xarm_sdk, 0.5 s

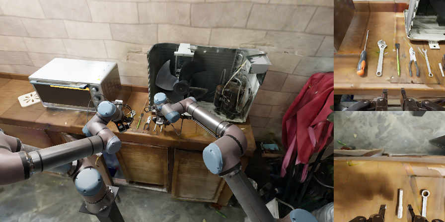R 555 238 51, 18 1 -98, -3 100 0, 36. L 416 451 198, 53 2 -85, 4 -100 0, 23. Camera -341 33 1069, 71 14 -69, 19 -98 0
right.set_servo_cartesian([554.7, 237.9, 51.1, 179.9, 10.1, -178.1])
right.set_gripper_position(349)
left.set_servo_cartesian([416.2, 450.6, 198.2, -179.8, -32.0, 2.3])
left.set_gripper_position(223)

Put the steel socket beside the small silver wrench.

right.set_servo_cartesian([492.3, 145.7, 140.4, 179.9, 20.1, -178.1])
right.set_gripper_position(848)
left.set_servo_cartesian([416.2, 450.6, 198.1, -179.8, -32.0, 2.2])
left.set_gripper_position(222)
